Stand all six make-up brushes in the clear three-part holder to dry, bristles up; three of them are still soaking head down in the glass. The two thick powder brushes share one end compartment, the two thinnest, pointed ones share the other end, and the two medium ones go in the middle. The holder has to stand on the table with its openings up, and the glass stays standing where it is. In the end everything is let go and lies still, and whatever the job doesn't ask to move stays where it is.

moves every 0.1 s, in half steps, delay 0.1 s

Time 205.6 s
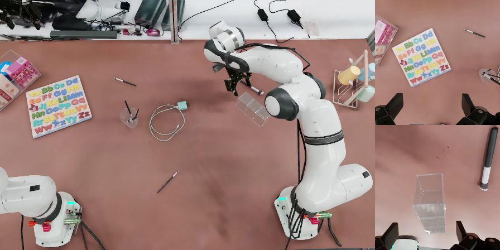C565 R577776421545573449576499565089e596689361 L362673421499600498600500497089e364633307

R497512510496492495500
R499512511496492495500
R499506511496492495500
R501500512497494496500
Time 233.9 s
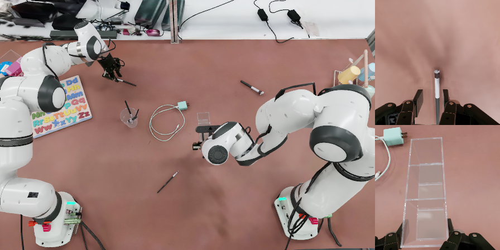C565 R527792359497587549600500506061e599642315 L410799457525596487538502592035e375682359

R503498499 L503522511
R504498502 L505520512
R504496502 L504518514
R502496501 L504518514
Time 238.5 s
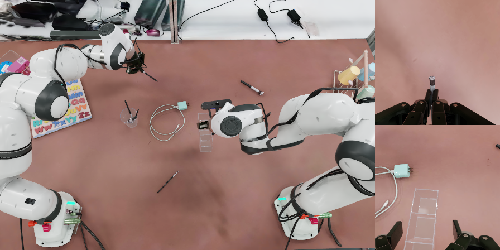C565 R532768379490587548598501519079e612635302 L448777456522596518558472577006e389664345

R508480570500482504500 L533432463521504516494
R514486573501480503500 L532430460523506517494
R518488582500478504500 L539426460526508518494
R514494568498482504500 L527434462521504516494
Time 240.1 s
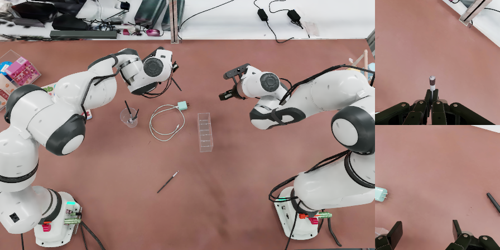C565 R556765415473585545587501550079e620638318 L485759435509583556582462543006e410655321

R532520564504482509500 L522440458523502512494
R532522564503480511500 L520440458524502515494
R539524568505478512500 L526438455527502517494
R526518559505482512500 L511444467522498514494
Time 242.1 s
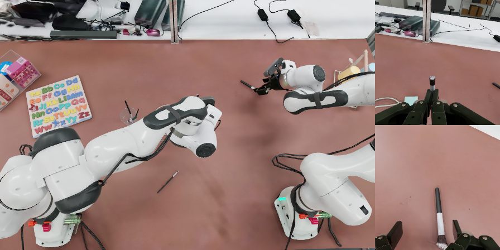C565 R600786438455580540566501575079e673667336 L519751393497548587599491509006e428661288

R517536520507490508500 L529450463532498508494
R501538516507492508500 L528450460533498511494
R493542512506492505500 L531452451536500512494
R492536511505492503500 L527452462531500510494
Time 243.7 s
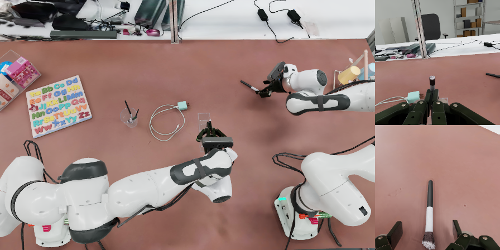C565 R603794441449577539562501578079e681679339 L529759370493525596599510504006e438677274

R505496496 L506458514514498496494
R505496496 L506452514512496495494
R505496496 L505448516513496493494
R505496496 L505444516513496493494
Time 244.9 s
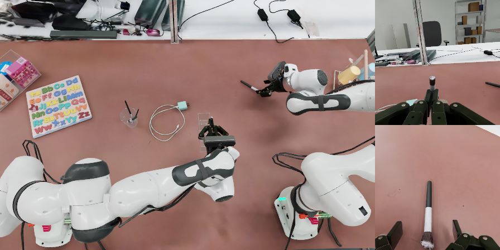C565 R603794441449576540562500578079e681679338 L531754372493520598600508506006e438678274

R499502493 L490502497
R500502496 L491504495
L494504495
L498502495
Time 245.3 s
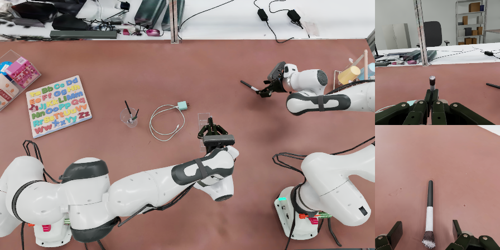C565 R603794440450577539562500579079e681679338 L529754372492520598599508507006e438677274

L501502494
L503502495
L504502497
hold
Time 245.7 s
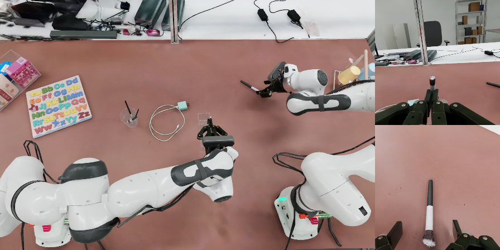C565 R603794440450577539562500578079e681679338 L529754371492520598599508506006e438677274

L503502504
L503502504
L503502504
L503502504
L503500504
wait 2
R496508503500502500460 L504522502
R494516503500502500460 L507544499
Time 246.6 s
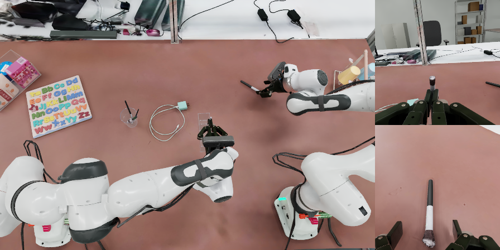C565 R603794440450577539562501578078e681679338 L529754371493520598600508506006e438677274

R491526504502500501460 L510568494
R489530508502500501474 L514586491
R487526511502500501490 L514576494
R488524514 L518570496
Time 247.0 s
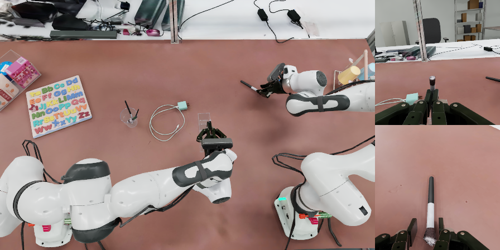C565 R603797439450578538562501578034e680679339 L529763370493521597600508505006e439680274

R488522519 L522560498
R492520520 L519550499
R492520520 L516546499
R492518520505502503500 L513542500
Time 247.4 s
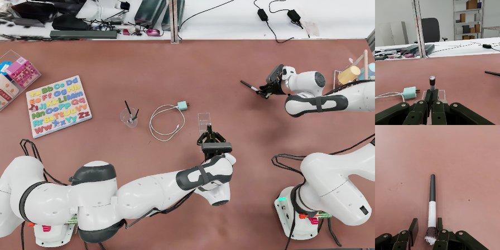C565 R603798439450578538562501579034e679679340 L530769370494520598600508504006e441685274

R492518520505502503500 L512540499
R490518519 L512534499
R490516519 L509534500
R490516519 L507534499
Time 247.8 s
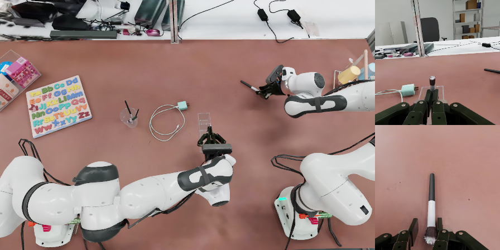C565 R603799439450578539562501578034e679679341 L531772370494520598600508504006e442688275

R492514519 L507534499
R492516519 L507534499
R492518519 L507532499
R491516518 L505528498
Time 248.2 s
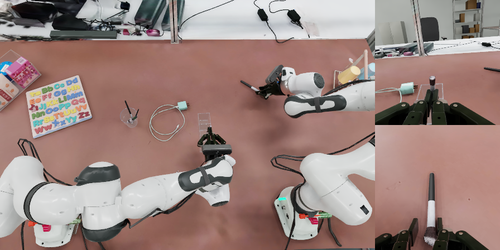C565 R603800439451578539562501578034e678680342 L531774370494520598600508504006e442689275

R491516518 L505524498
R488514519 L506522497
R490514519 L506520497
R490514519 L505520498
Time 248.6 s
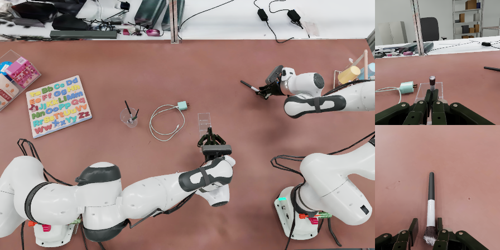C565 R603800439451578539562501578034e678680342 L531775370495520598600508504006e443690275

R490512515 L503518499498494499494
R490510511 L500512500
R495506506 L498504499
R498504504
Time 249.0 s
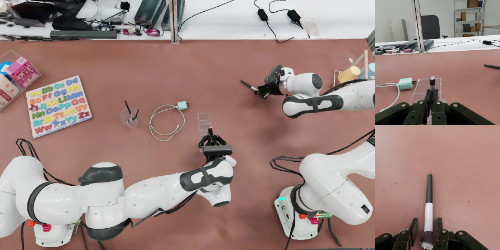C565 R601802441450577540563500578034e677681344 L532778370493521598600507506006e443693276

L499494497
L497494496
R502496496 L498496499
R502496496 L496496500
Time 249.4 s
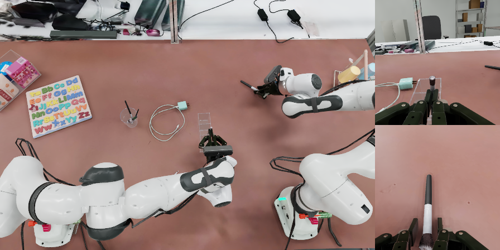C565 R601802442450576540563500578034e678683344 L532777370492521598600507506006e444694276

R502496496 L496498500
R502496496 L497498501
R502496496 L498498499
R502496496 L498498499
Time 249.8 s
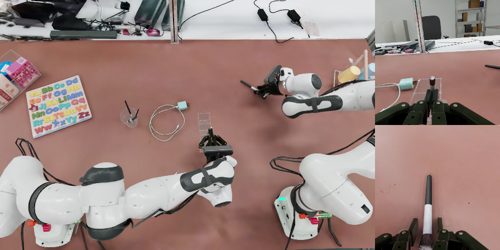C565 R601802442450576540563500578034e678683344 L532777370492521598600508506006e444694276

R502496496 L498498499
R502496496500500500465 L498498499500500500520
R502496496500500500465 L498498499500500500520
R502496496500500500467 L498498499500500500520
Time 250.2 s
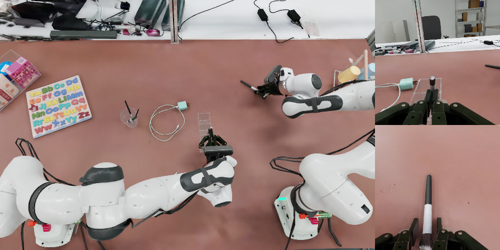C565 R601802442450576540563500578015e678683344 L532777370492521598599508506018e444694276

R500496496500500500484 L498498499500500500508
R500498496500500500485
R498498495498500499485
R498498495498500499485
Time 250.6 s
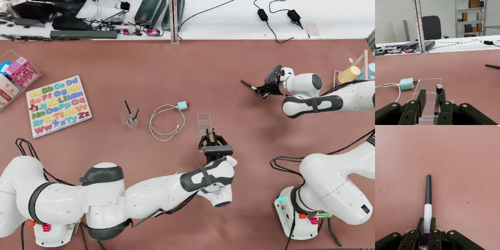C565 R601802442450576540563500578014e678683344 L532777370492520598599508506026e444693276

R500498496
R502500496
R504500497
R504500497
L498490483
L499482468
L497466446497500501500
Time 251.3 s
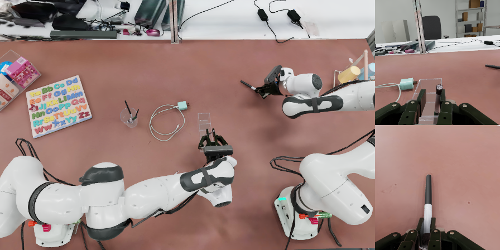C565 R601801441450576540563500578014e678682344 L532777369492521598599508507026e443692275

L493454431496500500500
L470446432485498499500
L447444443477496497500
L429446458472496497500
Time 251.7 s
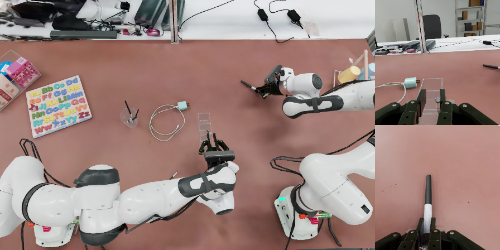C565 R601801441450577540563500578014e678682344 L531770359492525597599507507026e440683272

L416446467466494496500
L413452468463496494500
L415456469461496493500
R499482502 L414458470459496492500
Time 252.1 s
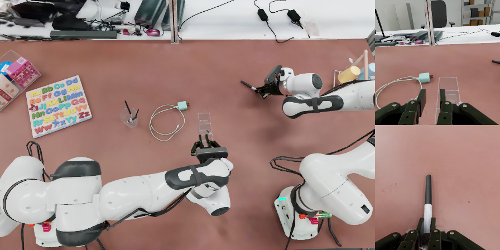C565 R601801441450577540563500578014e678682343 L519761355488539591599507510026e431666273

R497464501 L412462474457494491500
R496456500 L426470481461496493500
R480442494501498494490 L432476491463496492500
R465432489499496488490 L436480498463496492500
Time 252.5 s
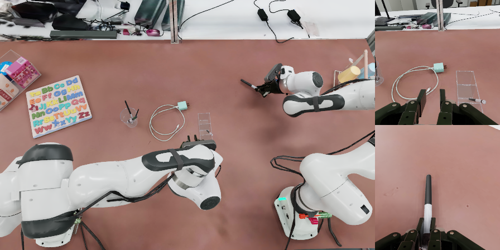C565 R600797442450577540562500578014e676678342 L507755351486555582599507513026e419651277

R452426484499496484490 L438482501463494492500
R439426483498496478490 L443484506463494492500
R431430484498496474490 L446484508464494490500
R428432487499496472490 L447484511466494491500
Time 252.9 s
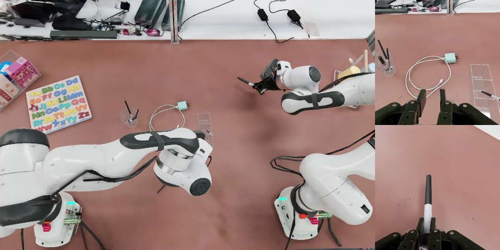C565 R592787439455580538560496580014e668668341 L497752352483569571598508516026e409643283

R447448493500498479490 L464488508475496491500
R449448494500498479490 L465488511474494493500
R450448492500498479490 L464492513472494492500
R439444491499496477490 L461492518470492493500
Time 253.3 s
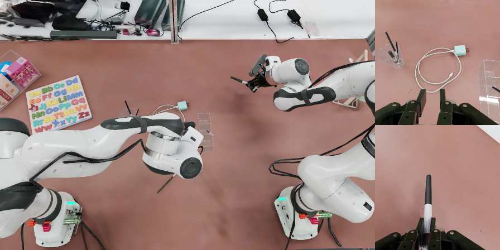C565 R583780437464586536557489582014e655657339 L489751352481578560598509519026e401638287

R450454496500498482490 L472490519477494492500
R444450491500496482490 L471490525477494492500
R440446489500496479490 L469490524475492491500
R431442484499494477490 L463492528472492492500
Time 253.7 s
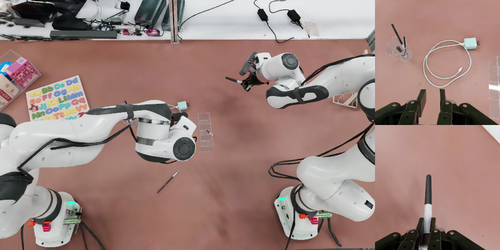C565 R575774434471589535554485583014e646651336 L483750354480585549597511521026e396636289

R446450492500496482490 L473492526479494493500
R441444492501496480490 L471492534479492493500
R439442491500494478490 L470496536477490492500
R430438483500494475490 L464498542474490493500
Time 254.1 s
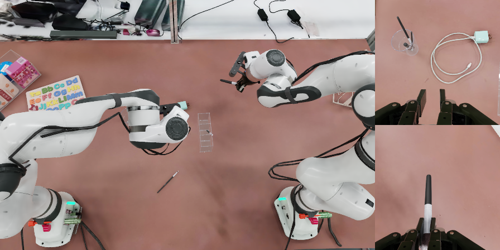C565 R567769428482593532548480585014e637645331 L476750357479591535596513524026e392635292

R438446492500494482490 L472496540480492494500
R435444486500494482490 L470496545480490496500
R435444482497492480490 L468498544477490497500
R428442473496492478490 L462500550474488498500
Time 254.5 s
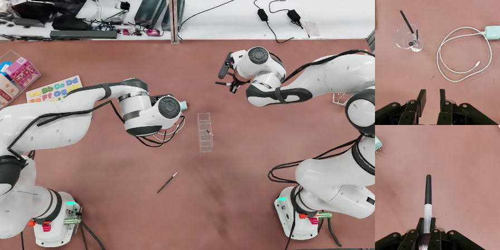C565 R560764423492595531542475587014e630643328 L471751361479595524596515525026e390634294

R436450484498494483490 L472496549482490500500
R432448478498492483490 L475498557481490501500
R432450471494492481490 L476502562478488502500
R427448464492490477490 L472510571476486503500
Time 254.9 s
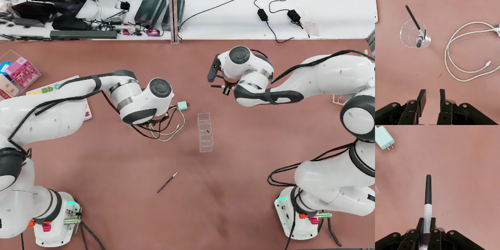C565 R552758416506596528534471589014e623641325 L463752365479597508595518527026e390635297

R436456475494494486490 L482512568484490505500
R432458471492492485490 L482520577483490507500
R431462464491492484490 L483524579480488508500
R426462456488490480490 L480528589476488508500
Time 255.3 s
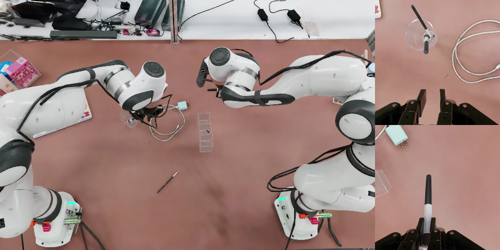C565 R546753410516595527528469591014e619641325 L458753370478598496593522529026e392636300

R416466449487488477490 L475534602475486509500
R413472445483488477490 L474538609475486509500
R416482449482490479490 L477540608475488509500
R421494449480490478490 L486538595479490509500
